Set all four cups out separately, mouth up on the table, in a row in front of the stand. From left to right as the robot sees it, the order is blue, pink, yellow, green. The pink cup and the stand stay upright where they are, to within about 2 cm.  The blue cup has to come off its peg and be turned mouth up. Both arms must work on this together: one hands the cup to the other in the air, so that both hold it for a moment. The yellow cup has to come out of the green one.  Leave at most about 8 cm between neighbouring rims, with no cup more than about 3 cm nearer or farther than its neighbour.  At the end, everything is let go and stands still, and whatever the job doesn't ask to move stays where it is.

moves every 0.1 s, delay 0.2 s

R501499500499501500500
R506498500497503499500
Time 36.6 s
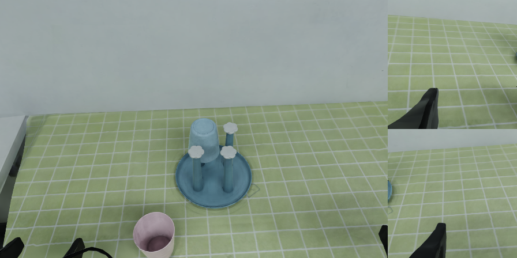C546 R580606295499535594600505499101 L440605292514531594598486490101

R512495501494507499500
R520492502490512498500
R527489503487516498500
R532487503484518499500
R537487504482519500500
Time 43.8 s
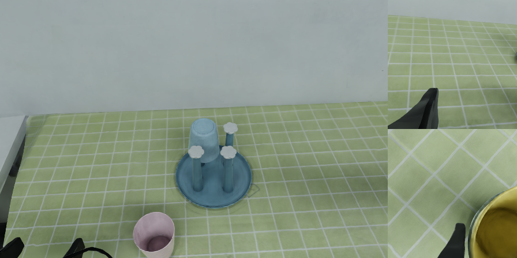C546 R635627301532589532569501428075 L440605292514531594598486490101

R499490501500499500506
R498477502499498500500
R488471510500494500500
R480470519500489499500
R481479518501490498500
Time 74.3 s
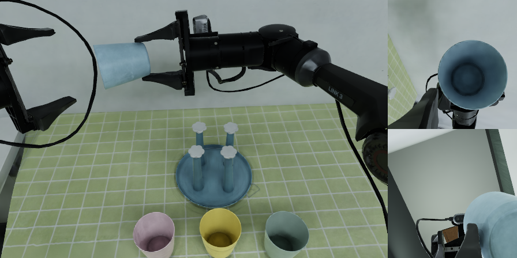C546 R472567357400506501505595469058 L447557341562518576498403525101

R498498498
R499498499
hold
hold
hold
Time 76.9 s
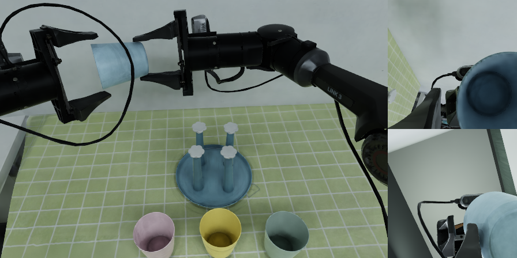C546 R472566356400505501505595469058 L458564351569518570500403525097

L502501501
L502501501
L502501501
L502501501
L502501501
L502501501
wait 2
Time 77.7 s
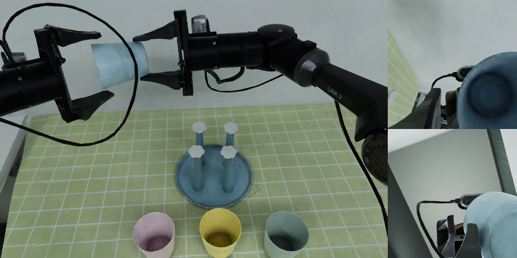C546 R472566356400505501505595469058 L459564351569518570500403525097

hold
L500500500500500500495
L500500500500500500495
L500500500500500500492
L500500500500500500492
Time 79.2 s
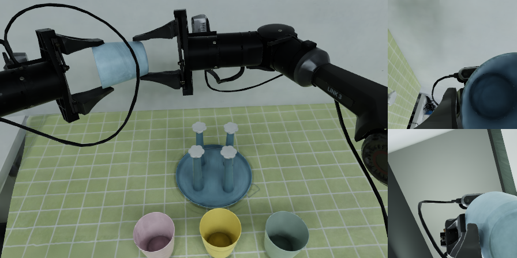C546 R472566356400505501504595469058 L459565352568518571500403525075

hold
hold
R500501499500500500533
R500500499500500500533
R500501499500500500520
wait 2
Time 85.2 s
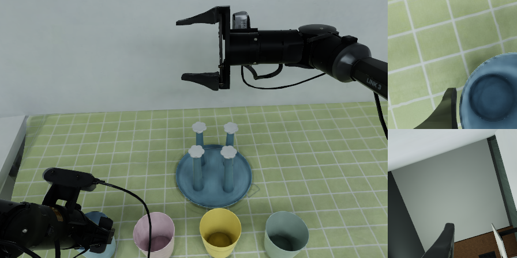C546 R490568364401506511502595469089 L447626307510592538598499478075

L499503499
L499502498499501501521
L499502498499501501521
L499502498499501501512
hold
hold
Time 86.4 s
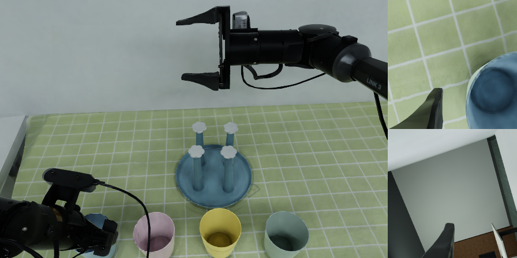C546 R490568364401506511502595469089 L446624305509593536597500478094

L497450484
L497466487
L499481493
L500491498
L501492500
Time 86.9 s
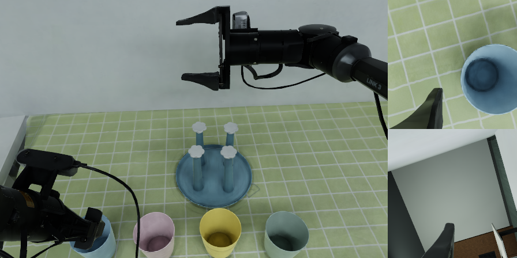C546 R490568364401506511502595469089 L445609301508593536597500478094

L501492501
L501492501
L501492502
L501492502
L501492501
L501492501
L501492502
L501492502
L501492502
L501492501
L501493501
L501494501
L501495501
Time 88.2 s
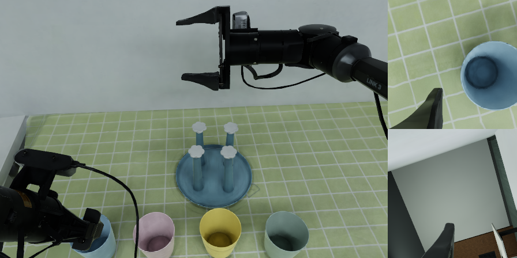C546 R490568364401506511502595469089 L445608301508593536597500478094

L501495501
L501495501
L501495501
L501496500
L500498500
hold
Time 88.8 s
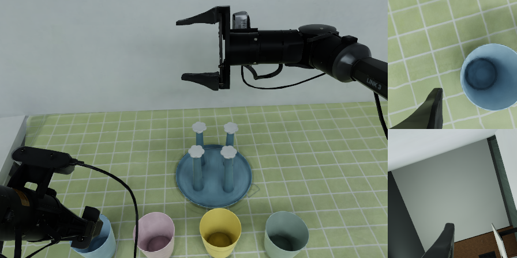C546 R490568364401506511502595469089 L445607301508593537597500477094

done
